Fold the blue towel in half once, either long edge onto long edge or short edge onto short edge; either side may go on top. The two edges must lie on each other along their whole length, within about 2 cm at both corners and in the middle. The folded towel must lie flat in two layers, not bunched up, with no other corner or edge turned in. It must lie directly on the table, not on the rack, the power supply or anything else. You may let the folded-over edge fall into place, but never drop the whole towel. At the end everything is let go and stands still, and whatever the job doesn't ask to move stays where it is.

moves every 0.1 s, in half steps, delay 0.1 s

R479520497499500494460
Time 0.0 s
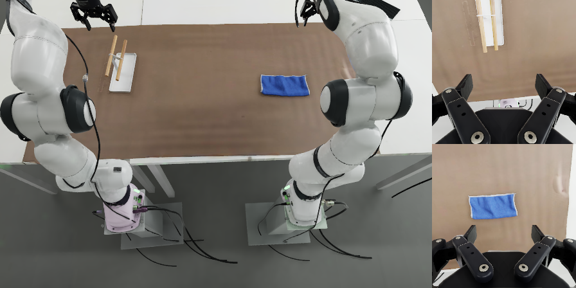C566 R603710467500600498599500489089e601658350 L397703454501600494600498492089e398659340

R458540493500498488460
R440560490500500481460
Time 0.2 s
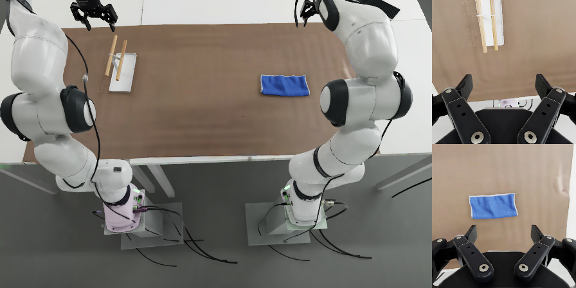C566 R601712466501600497599499490071e601658350 L397703454501600494600498492089e398659340

R449550494501500483460
R450552491503500482472
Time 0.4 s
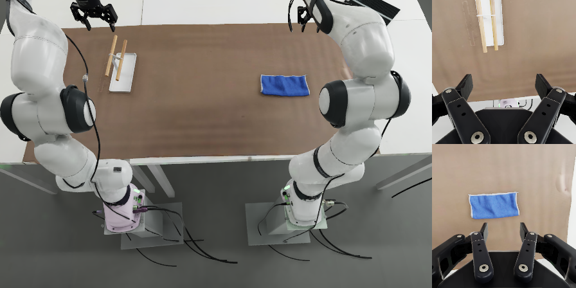C566 R594718466506600496599493491039e599658350 L397703454501600494600498492089e398659340

R454552491503500482481
R449558490503500479500
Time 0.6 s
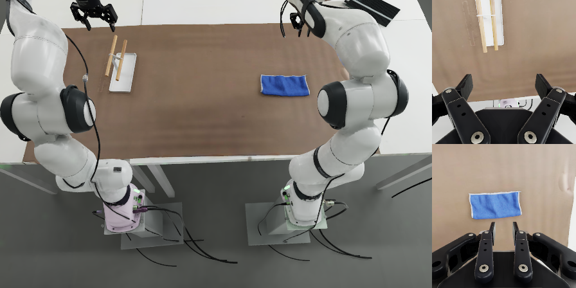C566 R591722465510599496599489491027e598658349 L397703454501600494600498492089e398659340

R461544491504500483500
R457548492504500481500
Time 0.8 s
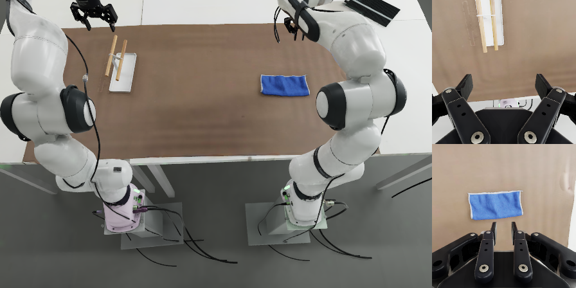C566 R587725464513599495599486492027e598658349 L397703454501600494600498492089e398659340

R456552494504500481500
R449562494503500479500
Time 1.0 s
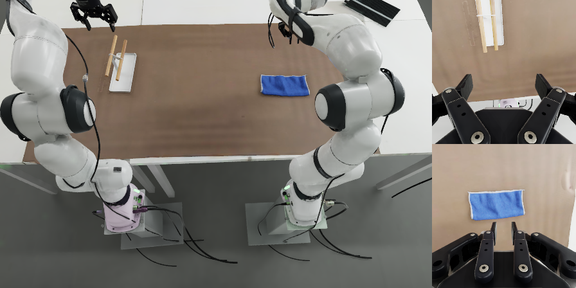C566 R584728463517598495598482492027e597658349 L397703454501600494600498492089e398659340

R460550499504500483500
R458554500504500483500
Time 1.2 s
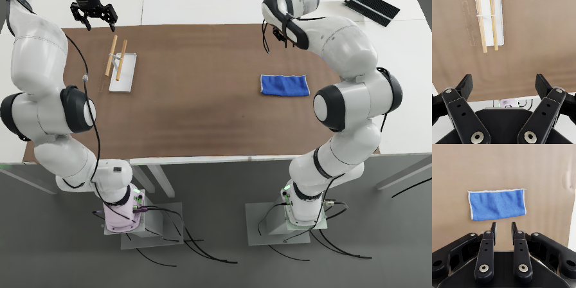C566 R579733462522597495597478493027e596658350 L397703454501600494600498492089e398659340

R459558502504500481500
R452566502503500479500
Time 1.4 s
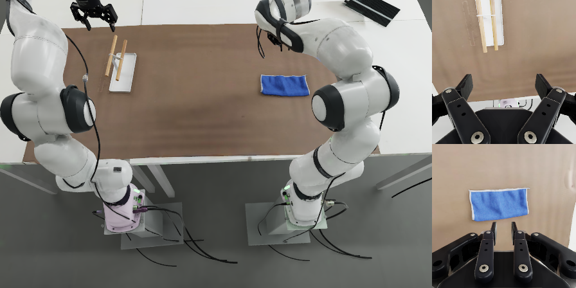C566 R576738461527596495596473493027e594659352 L397703454501600494600498492089e398659340

R461552501504500483500
R457556503504500483500
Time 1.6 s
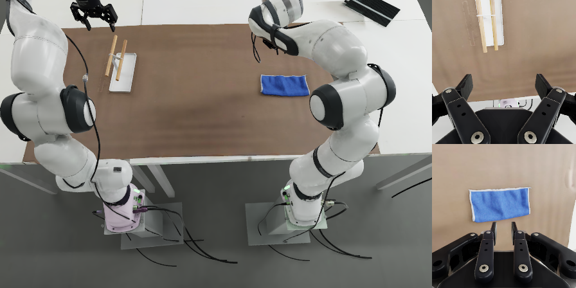C566 R572741461530595495595470493027e593660353 L397703454501600494600498492089e398659340

R460558504506500482500
R454566503504498481500
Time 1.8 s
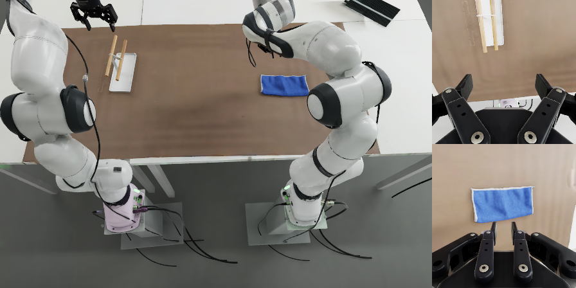C566 R570745460533594495594466493027e592660355 L397703454501600494600498492089e398659340

R463554504504498483500
R460560504504498483500
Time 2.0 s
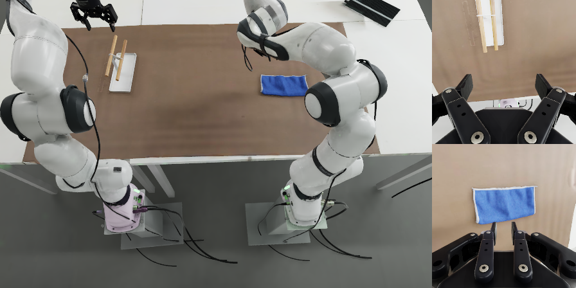C566 R565751459539592494592461494027e590662358 L397703454501600494600498492089e398659340

R461564506504500483500
R457572506504500481500
